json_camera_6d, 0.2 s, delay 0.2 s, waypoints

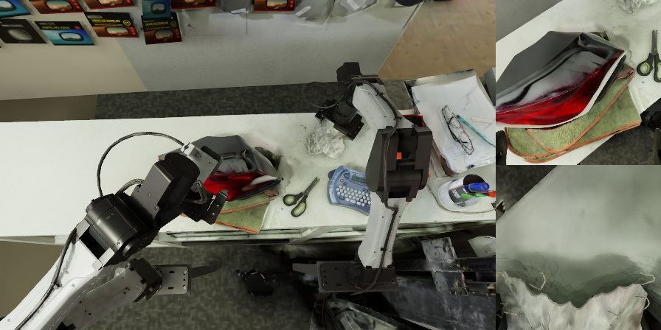R 275 -119 954, -1 29 96, 81 57 -16, 87. L -92 35 629, 34 -23 91, 83 53 -18, 98. Camera 890, -1 -31 -95
{"right": {"position": [0.275, -0.119, 0.954], "rotation": [0.592, -0.770, 0.236, 0.806, 0.569, -0.163], "gripper": 0.087}, "left": {"position": [-0.092, 0.035, 0.629], "rotation": [0.439, -0.819, -0.369, 0.832, 0.526, -0.177], "gripper": 0.098}}

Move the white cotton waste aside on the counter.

{"right": {"position": [0.272, -0.132, 0.918], "rotation": [0.580, -0.778, 0.242, 0.814, 0.562, -0.146], "gripper": 0.079}, "left": {"position": [-0.092, 0.035, 0.628], "rotation": [0.447, -0.815, -0.369, 0.825, 0.535, -0.181], "gripper": 0.098}}
